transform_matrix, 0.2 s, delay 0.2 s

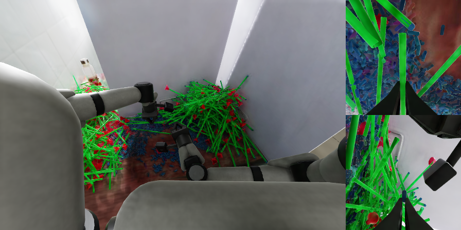R 464 43 123, 96 25 -14, 6 29 95, 3. L 523 166 72, 0 0 -100, -99 -11 0, 5. Base. Camera 61 59 594, 70 0 -72, 1 -100 0
right matrix: -0.275 0.063 0.959 0.464 0.925 0.291 0.246 0.043 -0.264 0.955 -0.138 0.123; gripper: 0.003
left matrix: 0.107 -0.994 -0.001 0.523 -0.994 -0.107 -0.004 0.166 0.004 0.001 -1.000 0.072; gripper: 0.005
base: 0.000 0.000 0.000

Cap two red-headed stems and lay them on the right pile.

right matrix: -0.275 0.066 0.959 0.461 0.924 0.293 0.245 0.047 -0.265 0.954 -0.142 0.137; gripper: 0.000
left matrix: 0.032 -0.999 0.004 0.513 -0.998 -0.032 -0.054 0.161 0.054 -0.003 -0.999 0.097; gripper: 0.000
base: 0.000 0.000 -0.001
